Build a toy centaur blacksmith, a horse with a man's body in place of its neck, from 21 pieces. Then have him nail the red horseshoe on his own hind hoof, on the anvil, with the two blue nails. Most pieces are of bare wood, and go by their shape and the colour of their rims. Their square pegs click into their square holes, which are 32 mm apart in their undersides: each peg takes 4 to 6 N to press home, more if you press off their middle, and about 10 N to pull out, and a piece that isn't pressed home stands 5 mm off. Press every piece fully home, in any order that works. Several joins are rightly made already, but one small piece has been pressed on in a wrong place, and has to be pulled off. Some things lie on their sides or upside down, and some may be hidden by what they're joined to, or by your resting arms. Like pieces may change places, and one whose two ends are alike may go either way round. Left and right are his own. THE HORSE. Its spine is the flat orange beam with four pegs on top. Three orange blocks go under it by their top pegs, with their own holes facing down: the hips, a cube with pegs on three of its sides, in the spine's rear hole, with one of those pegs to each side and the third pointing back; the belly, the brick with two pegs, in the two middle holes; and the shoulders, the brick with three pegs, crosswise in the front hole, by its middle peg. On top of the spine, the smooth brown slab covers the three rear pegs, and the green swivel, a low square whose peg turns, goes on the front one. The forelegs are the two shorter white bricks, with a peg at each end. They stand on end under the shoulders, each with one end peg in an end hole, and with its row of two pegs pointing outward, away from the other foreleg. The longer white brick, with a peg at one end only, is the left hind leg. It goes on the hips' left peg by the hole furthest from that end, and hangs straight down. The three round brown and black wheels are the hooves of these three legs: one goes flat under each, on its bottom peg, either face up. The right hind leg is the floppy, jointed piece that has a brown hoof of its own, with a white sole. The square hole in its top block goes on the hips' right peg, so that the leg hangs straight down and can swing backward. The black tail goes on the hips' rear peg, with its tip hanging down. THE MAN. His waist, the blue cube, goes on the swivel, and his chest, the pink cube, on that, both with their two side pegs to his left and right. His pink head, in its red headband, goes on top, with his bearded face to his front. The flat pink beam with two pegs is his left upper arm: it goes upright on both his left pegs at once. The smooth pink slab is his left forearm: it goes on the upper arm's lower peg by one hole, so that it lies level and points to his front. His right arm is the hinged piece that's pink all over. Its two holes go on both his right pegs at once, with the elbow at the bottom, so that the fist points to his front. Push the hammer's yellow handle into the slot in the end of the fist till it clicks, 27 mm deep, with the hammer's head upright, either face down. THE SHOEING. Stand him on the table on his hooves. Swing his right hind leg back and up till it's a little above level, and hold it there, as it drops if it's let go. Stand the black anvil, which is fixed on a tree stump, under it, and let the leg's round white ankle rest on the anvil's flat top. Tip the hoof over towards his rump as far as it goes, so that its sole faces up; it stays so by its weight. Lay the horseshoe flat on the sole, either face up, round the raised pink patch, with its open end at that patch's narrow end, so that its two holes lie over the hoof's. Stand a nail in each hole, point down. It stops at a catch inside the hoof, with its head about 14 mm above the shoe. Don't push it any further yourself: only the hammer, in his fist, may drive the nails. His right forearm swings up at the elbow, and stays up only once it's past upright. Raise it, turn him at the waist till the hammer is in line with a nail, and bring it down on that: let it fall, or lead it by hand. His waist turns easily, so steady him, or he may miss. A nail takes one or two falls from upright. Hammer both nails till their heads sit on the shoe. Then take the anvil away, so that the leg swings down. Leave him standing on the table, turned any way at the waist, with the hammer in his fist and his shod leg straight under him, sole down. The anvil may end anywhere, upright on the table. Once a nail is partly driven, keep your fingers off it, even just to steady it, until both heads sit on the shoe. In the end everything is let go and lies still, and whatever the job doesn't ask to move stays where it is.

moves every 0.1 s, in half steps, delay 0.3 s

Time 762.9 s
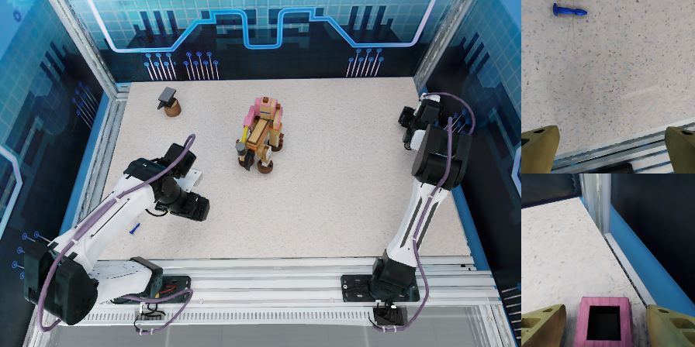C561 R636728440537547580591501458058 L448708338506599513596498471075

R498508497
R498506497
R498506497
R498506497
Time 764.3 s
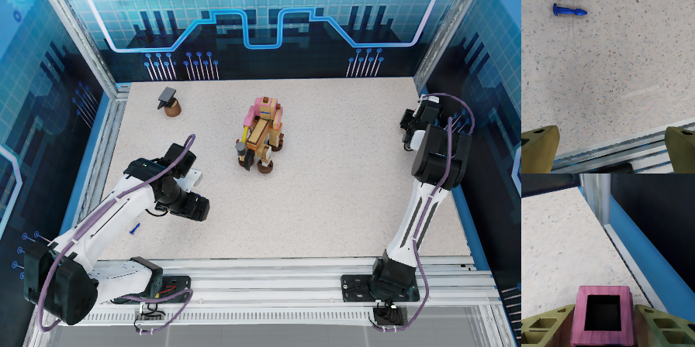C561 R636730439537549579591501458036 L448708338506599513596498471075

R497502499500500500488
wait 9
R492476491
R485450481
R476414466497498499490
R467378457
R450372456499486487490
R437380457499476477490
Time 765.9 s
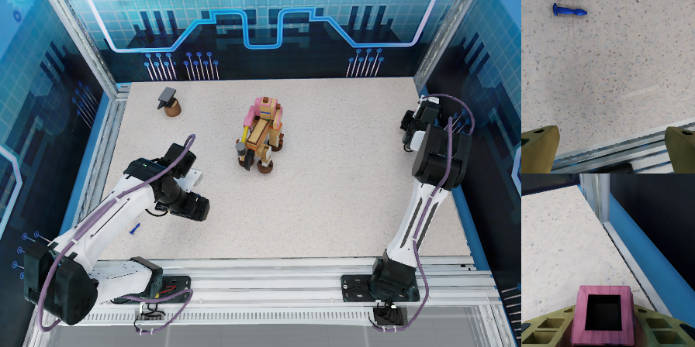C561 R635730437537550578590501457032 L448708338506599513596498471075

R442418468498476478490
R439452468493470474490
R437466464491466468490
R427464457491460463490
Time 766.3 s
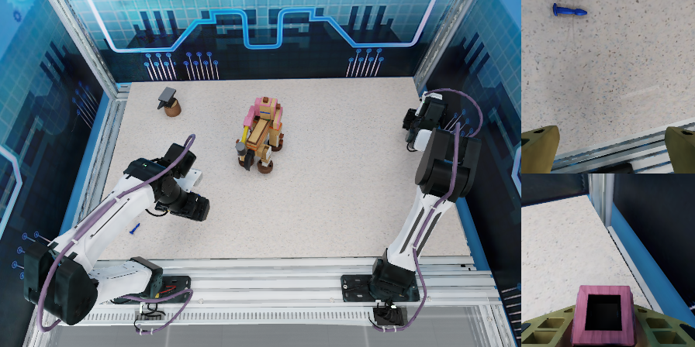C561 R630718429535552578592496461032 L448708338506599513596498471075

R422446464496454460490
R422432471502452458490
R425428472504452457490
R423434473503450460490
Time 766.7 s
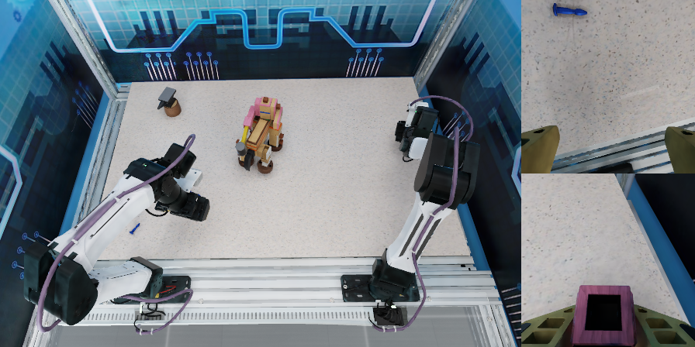C561 R621722420531558575595482474032 L448708338506599513596498471075

R421438472503450460490
R421442470503450460490
R420446468501450461490
R420448468501450461490
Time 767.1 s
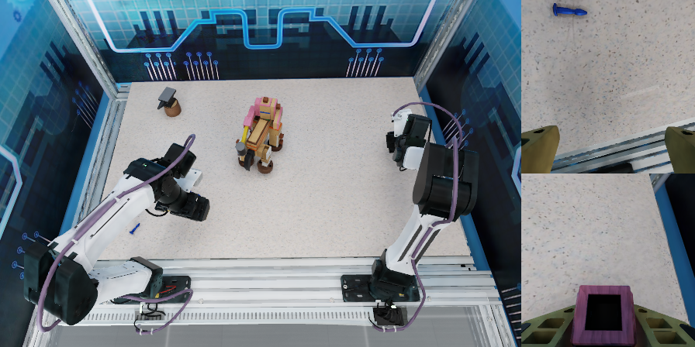C561 R611720412526560576594465495032 L448708338506599513596498471075

R422452467500450462490
R420460461495450463490
R421468455492452462490
R421474451491454463490
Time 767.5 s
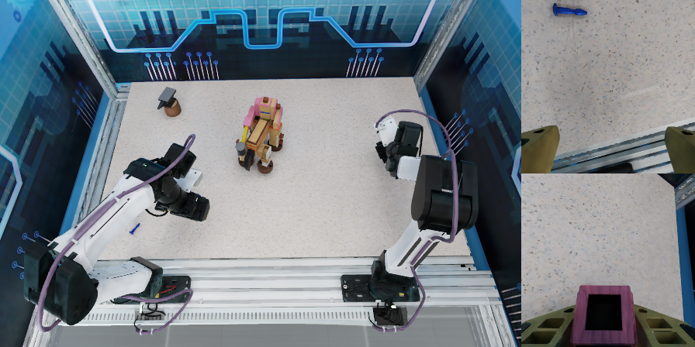C561 R600718405520560578585450516032 L448708338506599513596498471075

R423480447490454462490
R429482445488456463490
R434484445488458463490
R434484442487458461490
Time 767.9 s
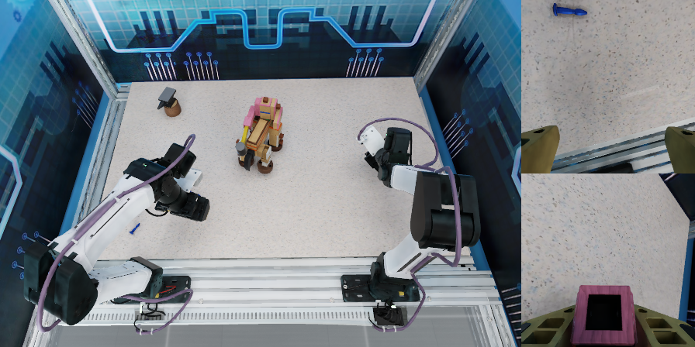C561 R588716398512561578570439537032 L448708338506599513596498471075

R433488441487460461490
R437490438487460461490
R438494437485460462490
R442494435485462462490
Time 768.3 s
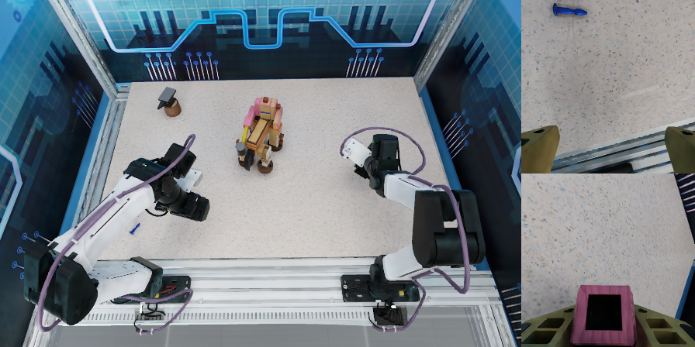C561 R576716391507565576550432554032 L448708338506599513596498471075

R442494435484462460490
R444496434484462460490
R447498432484464460490
R450498433484464460490
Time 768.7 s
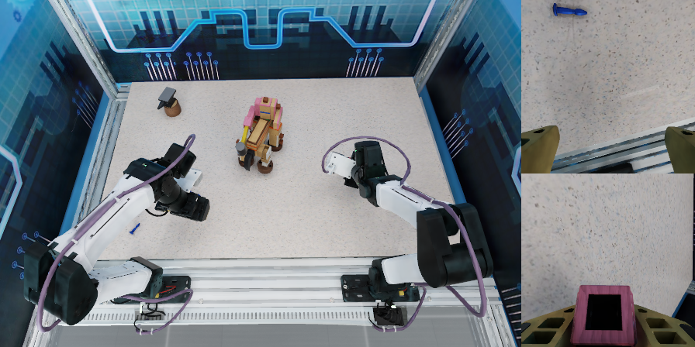C561 R564716383503570572526430567032 L448708338506599513596498471075

R451496431485464462490
R453492435485464462490
R451488439488464463490
R450482444488466463490
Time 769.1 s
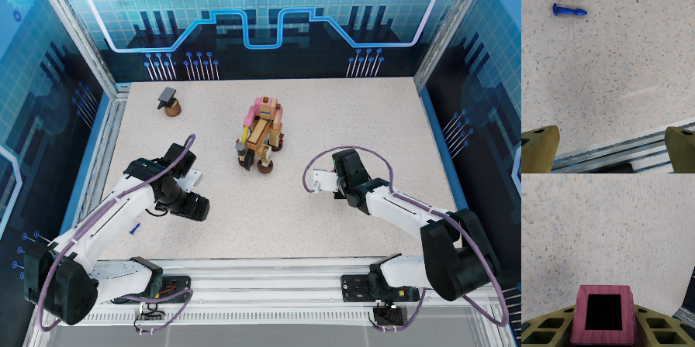C561 R552719373502575566499434575032 L448708338506599513596498471075

R448478448489466464490
R449482447488466463490
R454490444486466459490
R457492440486466459490
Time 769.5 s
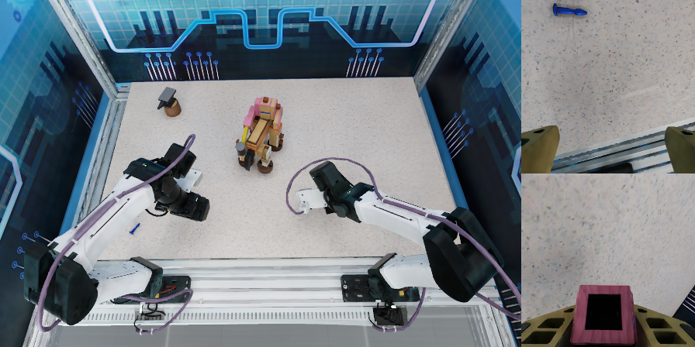C561 R542720363503580560473442577032 L448708338506599513596498471075

R458490442486466459490
R459488440486466459490
R459488440486466459490
R461488439486466459490
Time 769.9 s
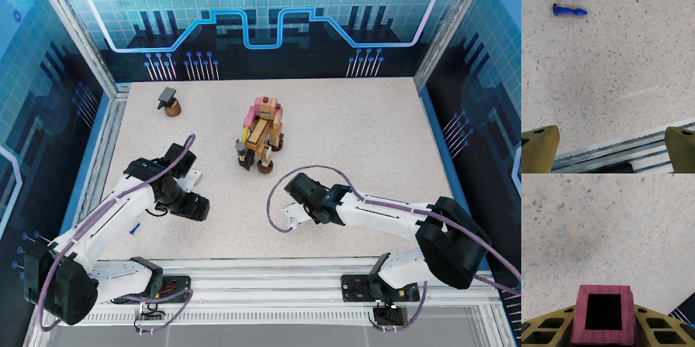C561 R530721354505583556449454573032 L448708338506599513596498471075

R464490440485466458490
R466488439485466458490
R467488438485466458490
R474496441487468458490
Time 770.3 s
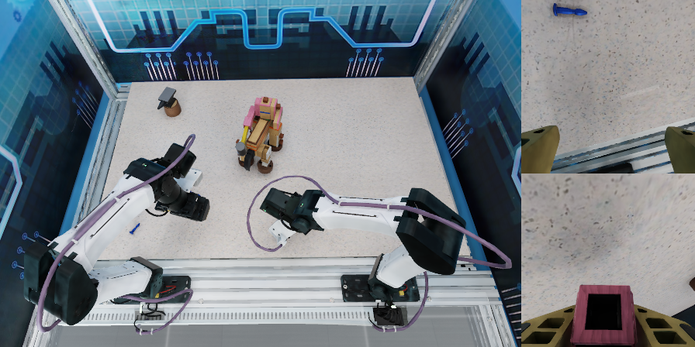C561 R519722345508585551429468563032 L448708338506599513596498471075

R484504449487470461490
R495506458488474463490
R508508471492482472490
R514508481494488480490
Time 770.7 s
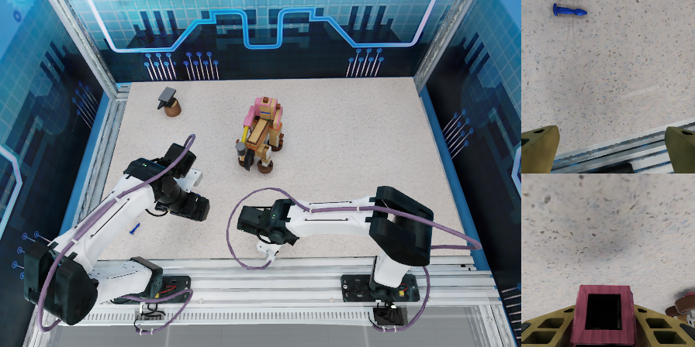C561 R509724336513587548416483552032 L448708338506599513596498471075

R517508486495492484490
R519510488496492486490
R517514489496492486490
R517514489497492488490
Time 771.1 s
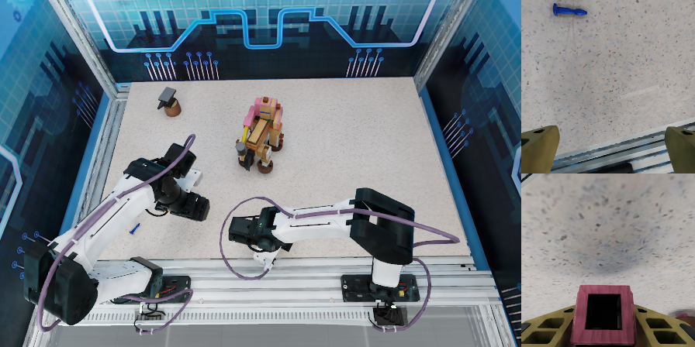C561 R507728333517587547412492547032 L448708338506599513596498471075

R514516489495492489490
R514516489496492491490
R512510490496494491490
R514506489496494491490
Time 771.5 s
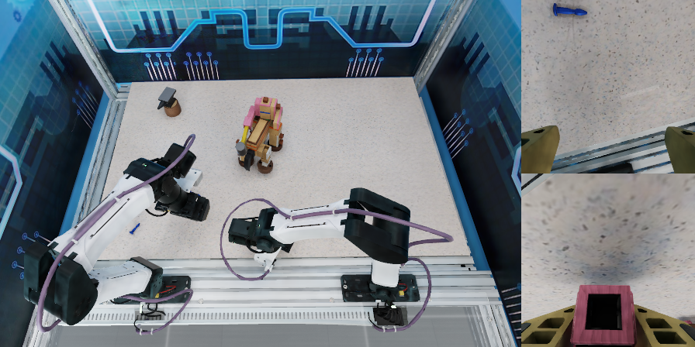C561 R508730333518587546412494547032 L448708338506599513596498471075

R512500490496494491490
R514498489496494491490
R514498489496494491490
R514498489496494491490
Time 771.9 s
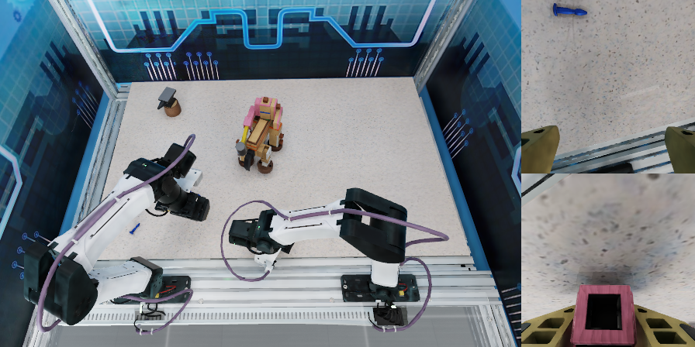C561 R508732333518587546412494547032 L448708338506599513596498471075

R514498489496494491490
R515498490496494491490
R517498489496494491490
R515498490496494491490
R515498490496494491490
R512496490496494491490
R512496490496494491490
R512496490497494492490
R513496491497494492490
R513496491496494491490
R513496491497496492490
R513496491497496492490
R513496491497496492490
R513496491497496492490
R513496491497496492490
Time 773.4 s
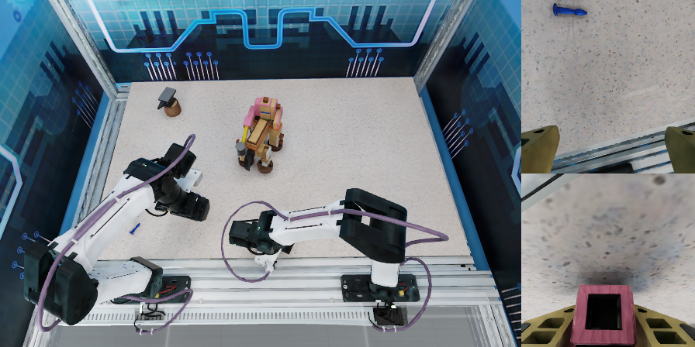C561 R508733332518587546411494546032 L448708338506599513596498471075

R513496491497496492490
R513496491497496492490
R513496494497496492490
R512496497498498494490
R509496496
R508496497
R506496498
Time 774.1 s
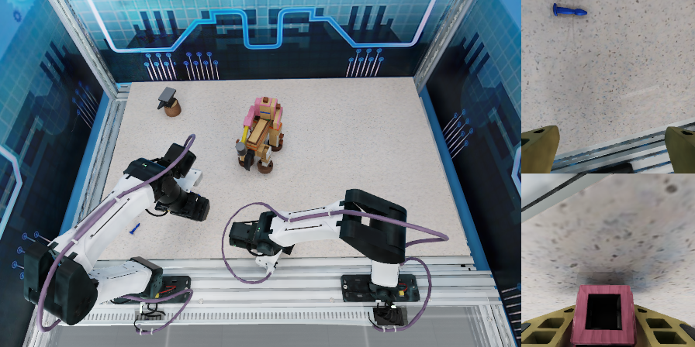C561 R509733332519587546411496545032 L448708338506599513596498471075

R506494498
R504494500
R504500500
R504504500
R504510500
R503514501
R498512501
R497510502
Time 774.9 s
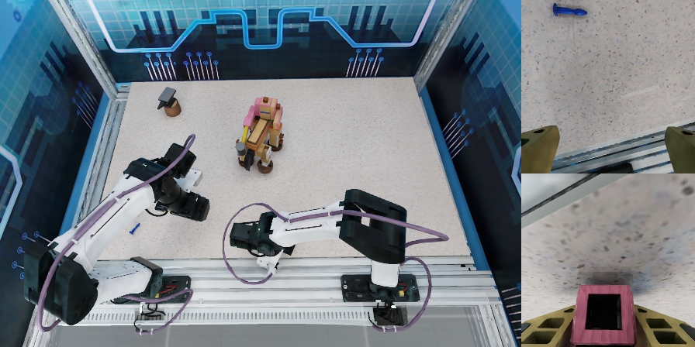C561 R510733331520587546410498544032 L448708338506599513596498471075

R492506503
R492506503
R491506504
R491504504
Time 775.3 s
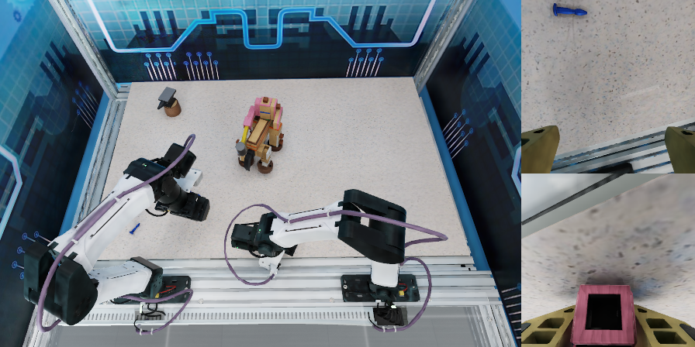C561 R511734331522586545410499544032 L448708338506599513596498471075

R491504504
R491506504
R491504504
R491504504
R491504504
R491506504
R491504504
R492504503
R492504503
R492504503
R492504503
R492504503
R492504503
R492504503
R492504503
R492504503
R492504503501500502529
R494504502501500502529
R497500502500500500520
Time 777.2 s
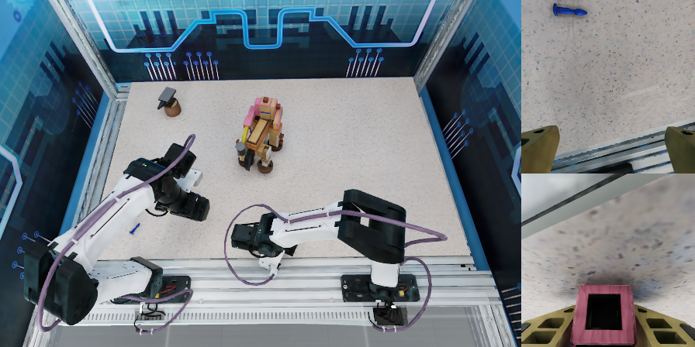C561 R511734331522586545410499544032 L448708338506599513596498471075

R502496499
R503496498
R503496498
R503496498
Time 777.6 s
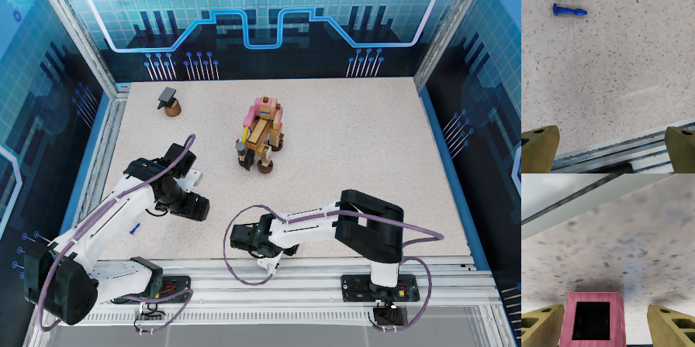C561 R509735331520586546410497544059 L448708338506599513596498471075

R503496498
R497472485
R490448473
R487420465498504504500
R493402467497510509500
R507410474495512510500
R519422497492518521500
R528440518491522530500
R533450533489526538500
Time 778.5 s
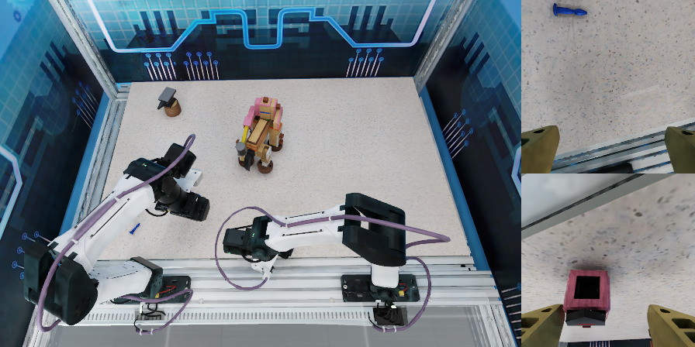C561 R505727328517587547410495542059 L448708338506599513596498471075

R536462546489530543500
R525468546490526547500
R514468544490522551500
R508466545491518553500
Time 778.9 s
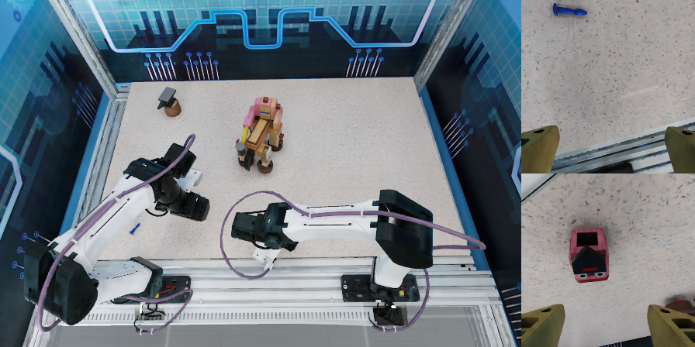C561 R508719331510590543416484552059 L448708338506599513596498471075

R504464547492518555500
R500464548493516556500
R500464548495516558500
R497460547495516558500
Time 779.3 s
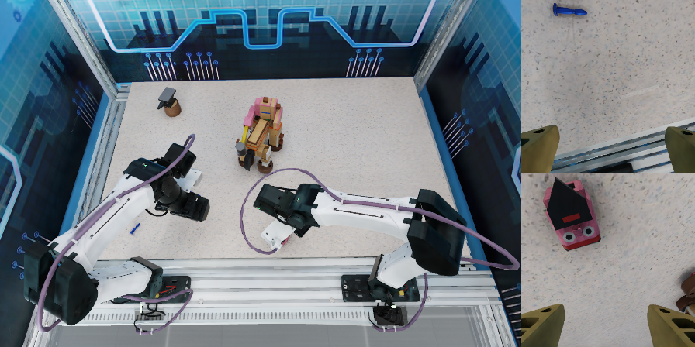C561 R514716340497592539429471564059 L448708338506599513596498471075

R495458548496516560500
R494454549498514560500
R494454549498514560500
R494450549499514562500
